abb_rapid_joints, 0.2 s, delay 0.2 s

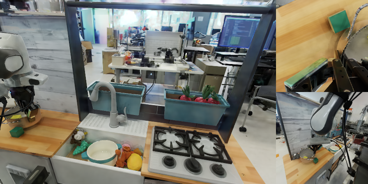R joints 15 57 3 -95 -1 154 37, 617 212 48, 0 5 -100, 34 94 4, 5. Camera 234 -314 417, 90 15 -42, 19 -98 5
MoveAbsJ [14.6,57.1,2.9,-94.9,-1.5,154.0,37.2], vmax, fine, tool0;
g_MoveTo 5.4;

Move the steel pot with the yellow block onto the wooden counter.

MoveAbsJ [16.0,58.7,1.5,-93.4,-2.1,154.2,38.7], vmax, fine, tool0;
g_MoveTo 0.1;
